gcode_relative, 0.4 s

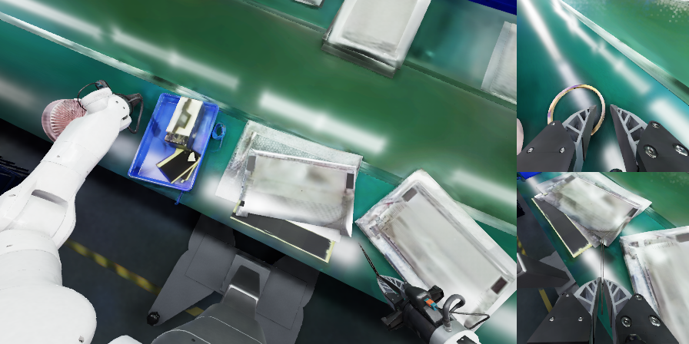R 247 -302 96, 32 42 -85, 79 -61 0, 4. L 425 660 11, 38 55 -75, 82 -57 0, 22. Camera 221 33 723, 24 12 -96, 42 -91 0

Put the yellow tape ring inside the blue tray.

T1 G91 G1 X0.0 Y0.0 Z0.0 A0.0 B0.0 C0.0 S0.0
T2 G91 G1 X0.0 Y-0.1 Z-1.0 A0.0 B0.0 C0.0 S0.0
